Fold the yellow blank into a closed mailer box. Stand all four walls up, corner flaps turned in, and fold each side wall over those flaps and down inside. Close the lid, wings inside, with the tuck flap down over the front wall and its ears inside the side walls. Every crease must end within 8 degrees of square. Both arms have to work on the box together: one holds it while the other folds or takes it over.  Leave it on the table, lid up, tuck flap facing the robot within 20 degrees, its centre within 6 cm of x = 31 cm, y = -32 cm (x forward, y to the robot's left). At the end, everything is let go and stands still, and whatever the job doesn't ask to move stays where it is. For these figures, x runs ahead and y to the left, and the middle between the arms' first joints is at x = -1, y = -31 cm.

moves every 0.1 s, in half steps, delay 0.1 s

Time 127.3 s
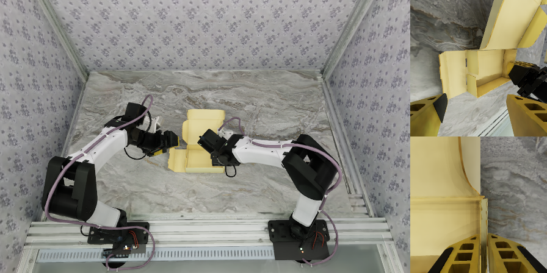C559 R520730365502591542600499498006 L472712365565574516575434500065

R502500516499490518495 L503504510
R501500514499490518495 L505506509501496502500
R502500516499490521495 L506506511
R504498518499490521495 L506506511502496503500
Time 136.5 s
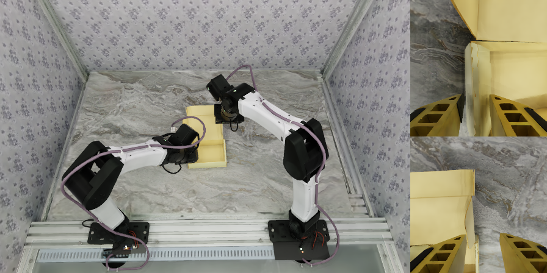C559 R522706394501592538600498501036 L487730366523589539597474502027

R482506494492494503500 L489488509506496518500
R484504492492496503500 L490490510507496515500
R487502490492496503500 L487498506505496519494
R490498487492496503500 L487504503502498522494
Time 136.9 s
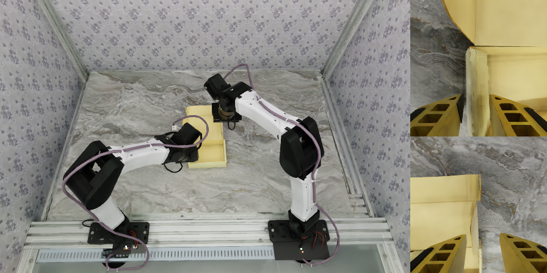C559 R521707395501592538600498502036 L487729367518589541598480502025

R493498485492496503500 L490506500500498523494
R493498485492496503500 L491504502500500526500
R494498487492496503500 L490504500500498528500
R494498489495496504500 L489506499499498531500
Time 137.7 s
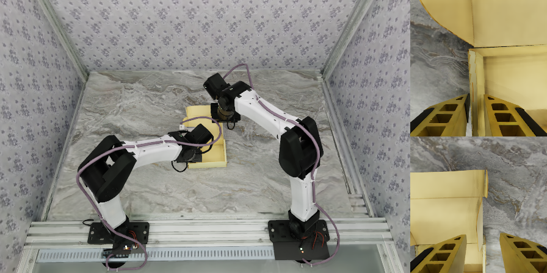C559 R519707394498594535600501503036 L486730367499591542600501501014

L493500501
L496498501
hold
hold
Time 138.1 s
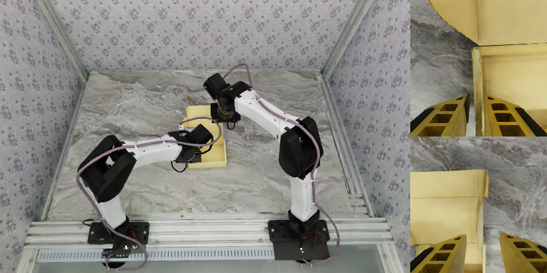C559 R519707394498594535600501504036 L485730367498591542600502502014

R503500498
R503500498
R503500498
R503498498 L498500501500498500486
R502496499 L498502501500498500486
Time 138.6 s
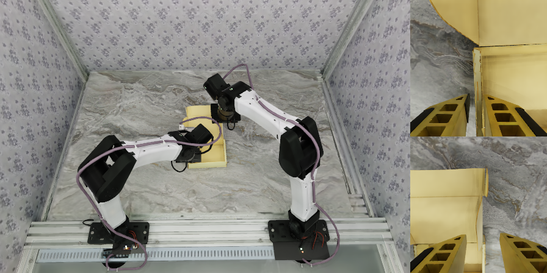C559 R519708393498594535600500504036 L485730367497591542600502502006

R502496499 L500502500500498500494
R501494502 L500502500500500500494
R500494500 L500502500500500500494
R501494502
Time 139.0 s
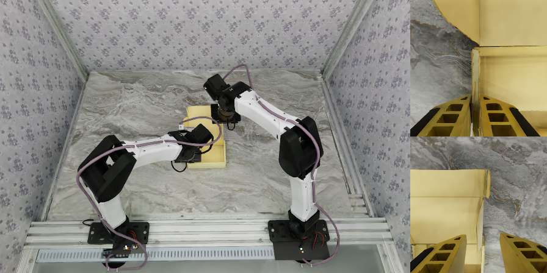C559 R519708393499594535600500504036 L485730367497591542600502502006

R501494502
R501494502
R501496502
hold
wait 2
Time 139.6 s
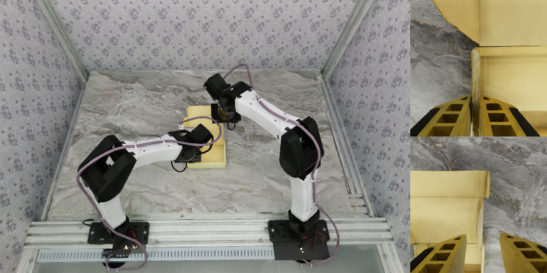C559 R519707393498594535600500504036 L485730367497591542600502502006

R502514506499502498500
R503526510
R502540516497504500500
R501552520
R497558528497504500500
R496566534
R496562531
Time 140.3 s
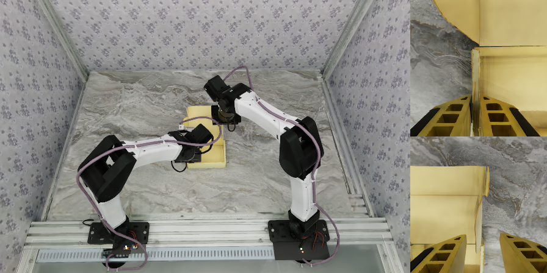C559 R520710393499594534600500504036 L485730367497591542600502502006

R497554525
R496542521
R496538521
R496538521496502501491
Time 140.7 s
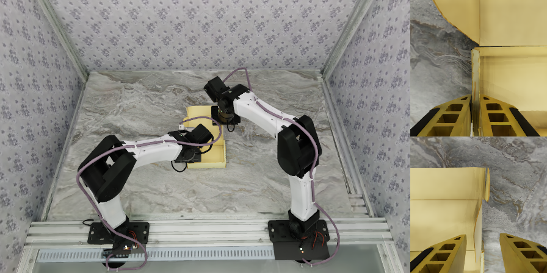C559 R520712394499594534600500503036 L485730367497591542600502502006

R496538518496502501491
R497532515496502501483
R493512511500500503488
R491496507502500503484
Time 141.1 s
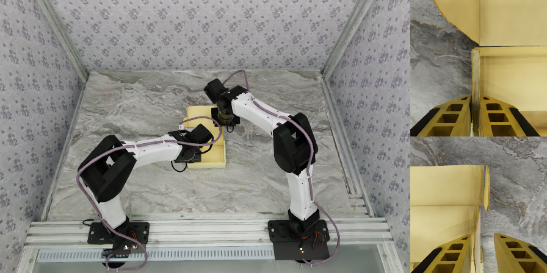C559 R520718396501595531600498502020 L485730367497591542600502502006

R492490506502500503490
R495492504502500503488
R495492504501500502495
R501492502
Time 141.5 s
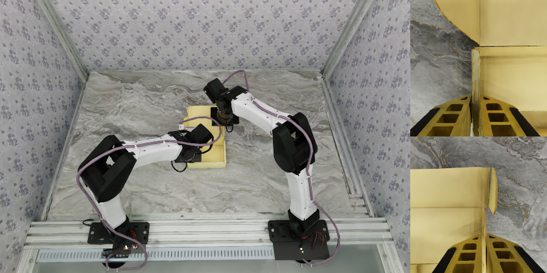C559 R519718396499595532600500502001 L485730367497591542600502502006

R501492502
R501492502
R501492502502500499527
R502496499502500499527
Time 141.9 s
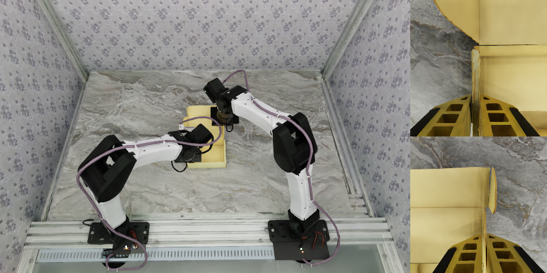C559 R519717397499595532600501502004 L485730367497591542600502502006

R503498498500500497519
R505500496
R505500496
R503500498
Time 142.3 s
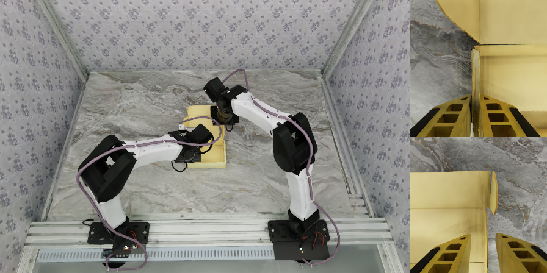C559 R519717397499594533600500502026 L485730367497591542600502502006

R502492493
R501486492
R502450480
R502416470
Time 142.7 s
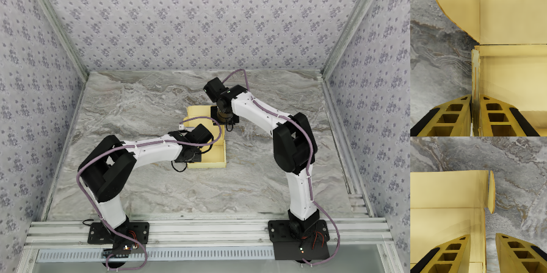C559 R520717397500595533600499502026 L485730367497591542600502502006

R502420473
R500436477
R500458477
R499472483
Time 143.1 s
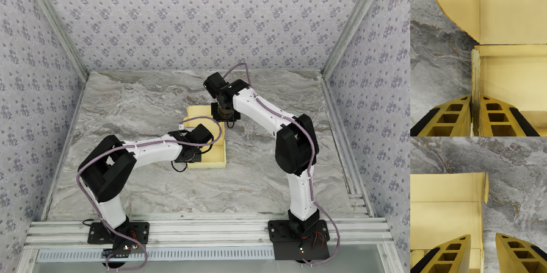C559 R520710395501595532600498502026 L485730367497591542600502502006

R497474487
R496472488
R495474491504502505500
R498478494
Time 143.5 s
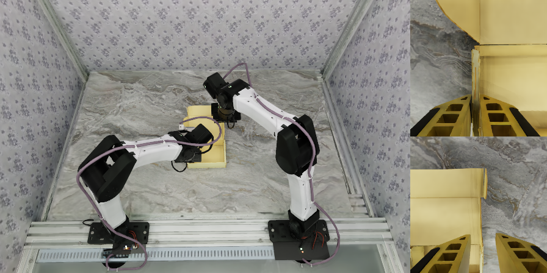C559 R520708394501595532600498502026 L485730367497591542600502502006

R499488498
hold
R500506500
R500506500
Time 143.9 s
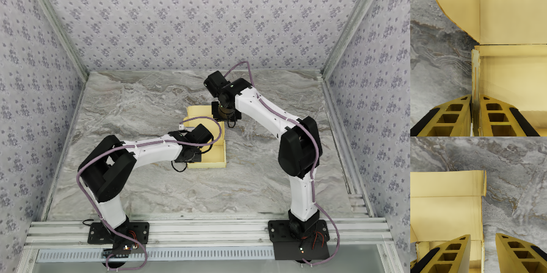C559 R520706393499594533600500501026 L485730367497591542600502502006

R498506501
R498506501
R498506501
R498506501
R498506501
R498506501
R500506500
R500506500
R500506500
R500506500
R502506499
R502506499
R500506500
R512502498498494514500
R522500495498488530500
R528494493498482545494 L500500500500500500518
R529468505505480557494 L500500500500500500518
R515450516514478566492 L500492497500500500515
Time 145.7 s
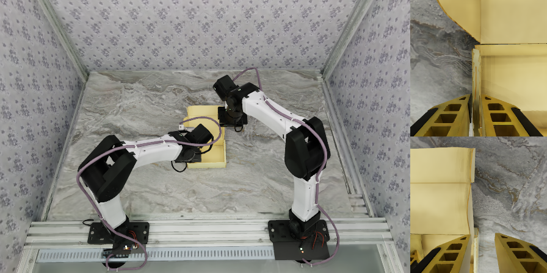C559 R527710390489596526599511503022 L484731366496591541600503502023

R504452512515474567500 L507476499
R498462507514472566494 L510446490
R497466502514472563500 L512418480506500495500
R491464505515474552500 L516410482508500494500
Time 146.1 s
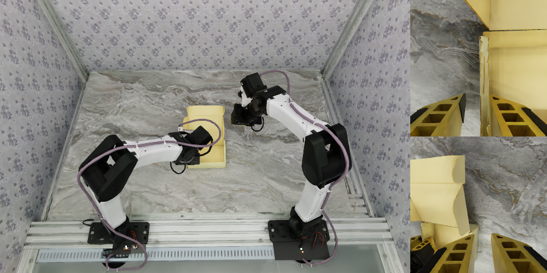C559 R532709390466591525594534508015 L483732364493592538600506502023

R490460503517476548500 L521384504501498489507
R490456503517478548500 L517372525492498486507
R498460497517478548500 L514366530480498488500
R497462500517482540500 L504400518481498489500
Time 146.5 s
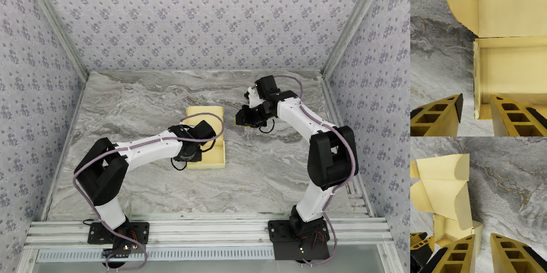C559 R534709389448583522585550513014 L485719364495593536600505502030

R495462497518482539494 L496436524473502496507
R493462495518480542494 L492468535463506499507
R501464492518480545500 L494466563461506495500
R499464496517484538500 L497466548471506492500
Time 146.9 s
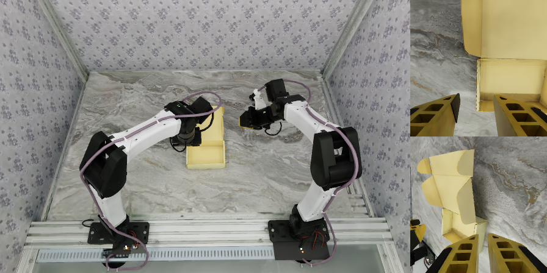C559 R535709387436574519577562516008 L485710372495597525600504505036

R495466494519484536500 L500476536474510493508
R490466490517484535500 L503488526474512493508
R494470489517486535500 L509494534475510491500
R497470492518486532500 L505496535478506492500
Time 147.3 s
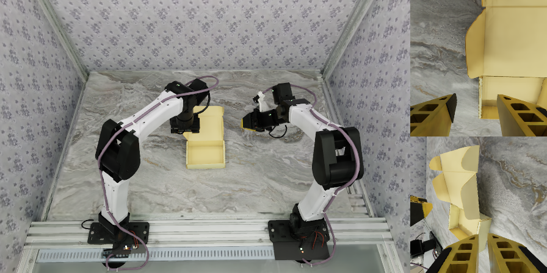C559 R536709386427566517568571519008 L484710381495599513600504504044

R496470495518488529500 L501490524481506492500
R495468497518488526500 L506484518484506490500
R496472495516490523500 L506482513487506490500
R498474497513492520500 L505480506491504492500
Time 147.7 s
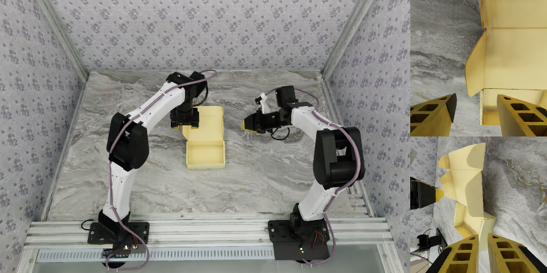C559 R536708385421559516561576522008 L483712387496600504600504503044

R498478494514490524492 L506480501494504492500
R497482490514488530492 L508480497497504492500
R497488487512486534500 L509480498498502491500
R496490485511486537500 L511480501498502491500
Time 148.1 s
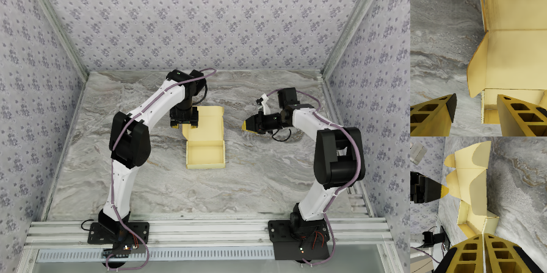C559 R536708384417554515556579524000 L482712387495600502600505502044

R494490489512488531500 L510480503498502491500
R495492491510490525500 L508484504499502493500
R498488497509492518500 L503492500
R499488498510494515500
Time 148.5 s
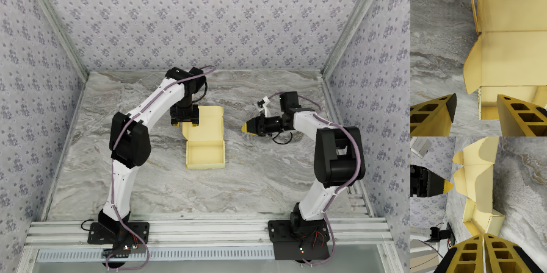C559 R536708382412547513548584526000 L484710387498600502600502501044

R500490500508494514500
R500492500508496514500
R500494500506496511500
R499496498503496508500
